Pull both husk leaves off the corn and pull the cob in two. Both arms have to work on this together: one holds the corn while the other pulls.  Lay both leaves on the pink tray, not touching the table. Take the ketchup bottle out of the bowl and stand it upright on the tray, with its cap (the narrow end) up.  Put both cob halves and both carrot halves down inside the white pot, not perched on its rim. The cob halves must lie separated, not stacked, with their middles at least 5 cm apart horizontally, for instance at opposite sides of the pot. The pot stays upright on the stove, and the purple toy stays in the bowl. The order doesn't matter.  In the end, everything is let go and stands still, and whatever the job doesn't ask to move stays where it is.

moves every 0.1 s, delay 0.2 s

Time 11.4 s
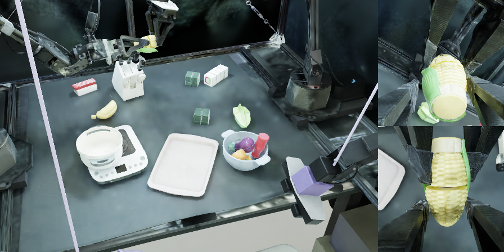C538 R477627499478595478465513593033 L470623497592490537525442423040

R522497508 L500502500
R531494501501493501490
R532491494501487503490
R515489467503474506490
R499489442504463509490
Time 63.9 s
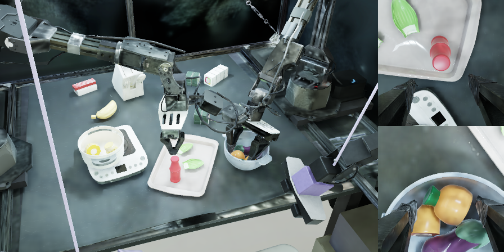C538 R533682441470589467436506576047 L492656428505600500496500400048

R500500500500500500460
R500500501500500500460
R503487504 L478494489500503500500
R507475508 L456488477500507501500
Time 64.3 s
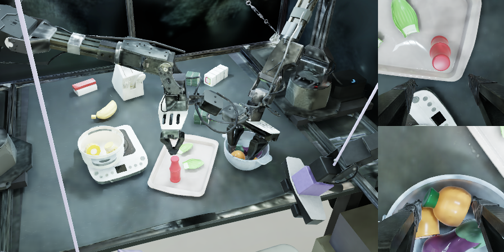C538 R533681440470589467436507576047 L492656428505600500496500400048

R505453506 L442485467500511501500
R502440503 L438488466500512501500
R480441499503498502490 L437490468500512500500
R460451499506497503490 L437491470500513499500
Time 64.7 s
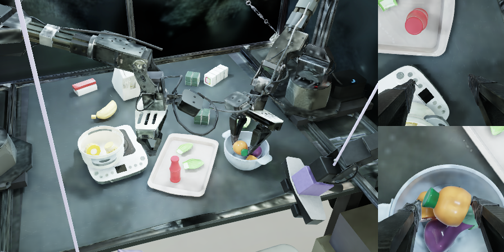C538 R534669443470590467436506577047 L475649418507600499486500401048

R442469501509496504490 L437492470499515498500
R433482501510495505490 L438493470499516497500
R430490501511494505490 L438493470499518496500
R430490501511493505490 L438494470498519495500
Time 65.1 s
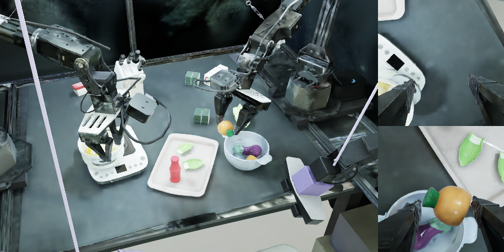C538 R518657442468591475431495572047 L454642406512599496469500405048

R429489500510492506490 L439494470497521494500
R429489500510491506490 L440495470496522494500
R429488500509490507490 L461501481498515497500
R429488501509490507490 L483508493501507500500
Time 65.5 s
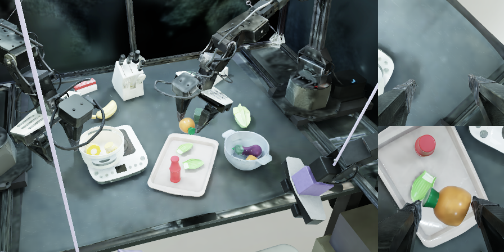C538 R496655442465592483425483564047 L435636396519597488449500414048

R428486501509490508490 L497513501503501503500
R429486502509490508490 L500513502503500503500
R429485501508490509490 L500513502503500503500
R429484502508490510490 L500512502503500503500
